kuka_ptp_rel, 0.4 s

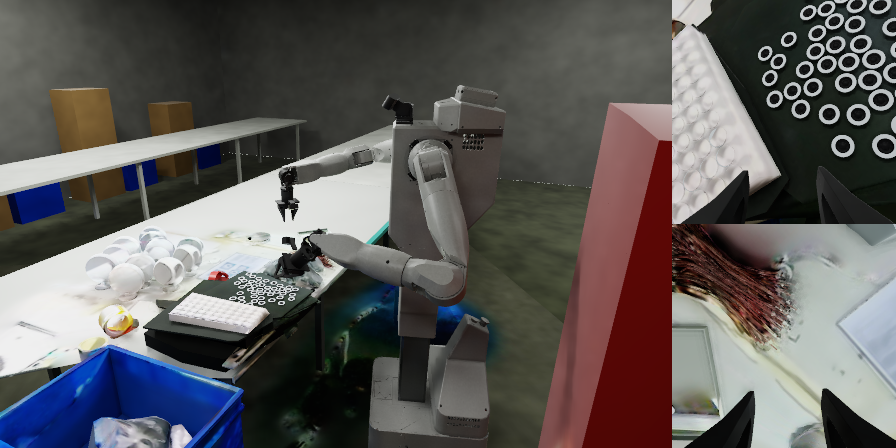R joints -67 -50 78 91 14 -10 85, 613 -233 215, -1 0 -100, 87 50 -1, 41. L joints -15 53 0 -122 11 47 22, 510 337 206, 69 -18 -71, -58 -72 -39, 41. Torso joints -228. Base. Head -8 60. Camera 145 1705 911, 11 -93 -34, -99 -12 0

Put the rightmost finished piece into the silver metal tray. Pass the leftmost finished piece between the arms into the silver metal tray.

R: PTP_REL {A1 -4.55, A2 12.06, A3 4.37, A4 -7.30, A5 -0.16, A6 -2.65, A7 0.67}
R: GRIP(42.1)
L: PTP_REL {A1 11.26, A2 9.43, A3 -12.12, A4 2.63, A5 -3.55, A6 -1.58, A7 12.39}
L: GRIP(42.7)
